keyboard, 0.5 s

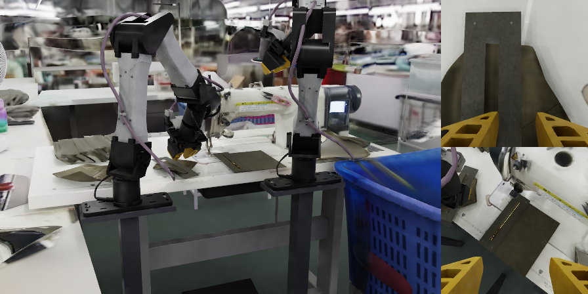R 147 124 1294, -54 75 38, 58 0 82, 50. L -119 376 1270, -30 85 43, 83 1 56, 27. Camera 418, 0 27 96, 100 0 0

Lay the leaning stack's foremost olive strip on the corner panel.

L> a11 r55 w17 i1 e2 j1
